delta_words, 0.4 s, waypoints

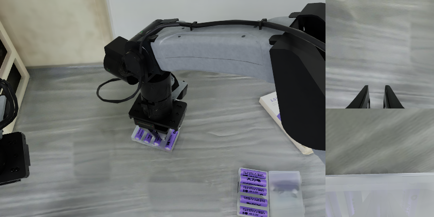R -17 535 352, 3 100 0, 93 -3 -36, 14. L -257 429 223, -9 91 41, 97 -1 22, 17. Camera 551, -2 79 62, 100 2 0

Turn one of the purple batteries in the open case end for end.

R right 3 down 1 away 6 tipaway 2 tipright 1 open 13 L right 0 open 1
